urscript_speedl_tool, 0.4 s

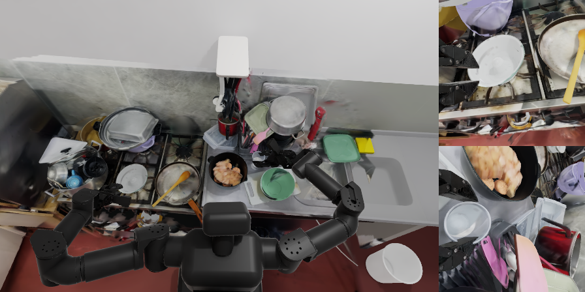R 224 1218 705, -59 70 41, 57 0 82, 64. L -517 1231 513, 1 85 52, -23 51 -83, 24. Camera 1321, 1 84 54, 100 -1 0

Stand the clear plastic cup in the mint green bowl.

speedl(in_tool([0.015, -0.010, -0.047, 0.00, 0.00, 0.00]), a=5) # right
rq_move(112) # right
speedl(in_tool([0.000, 0.000, 0.000, 0.00, 0.00, 0.00]), a=5) # left
rq_move(196) # left
